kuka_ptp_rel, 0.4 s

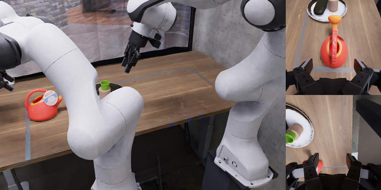R joints -19 -25 49 -141 51 128 52, 393 60 289, 7 41 -91, -99 17 0, 55. L joints 37 45 -2 -68 -30 87 87, 601 526 192, -2 -65 -76, -100 1 1, 81. Camera -528 386 760, 77 -34 -53, -40 -92 1

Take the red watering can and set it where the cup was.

R: GRIP(54.8)
L: PTP_REL {A1 0.03, A2 0.06, A3 -0.04, A4 0.13, A5 0.03, A6 -0.07, A7 -0.04}
L: GRIP(80.7)
